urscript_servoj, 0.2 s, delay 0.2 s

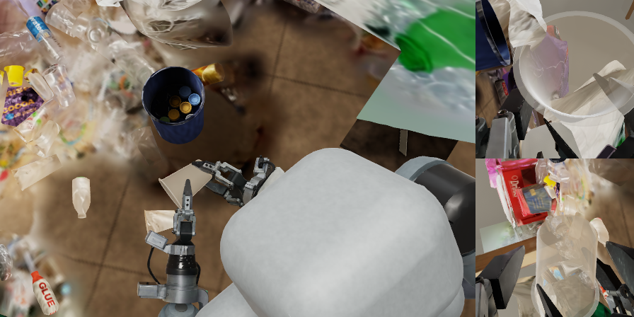R joints -100 73 12 116 101 2 6, 357 -64 274, 85 37 -39, -41 -1 -91, 75. L joints 58 -58 41 -75 -114 -24 56, 360 -27 270, 73 -65 23, -31 -1 95, 66. Camera 23 107 1484, 24 -20 -95, -64 -77 0
servoj([-1.7517, 1.2780, 0.2058, 2.0224, 1.7598, 0.0316, 0.1073]) # right
rq_move(66) # right
servoj([1.0175, -1.0091, 0.7116, -1.3075, -1.9956, -0.4166, 0.9779]) # left
rq_move(89) # left

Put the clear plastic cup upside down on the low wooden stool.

servoj([-1.7262, 1.2660, 0.1804, 2.0014, 1.7761, 0.0536, 0.1019]) # right
rq_move(70) # right
servoj([1.0185, -1.0113, 0.7096, -1.3101, -1.9917, -0.4132, 0.9739]) # left
rq_move(96) # left
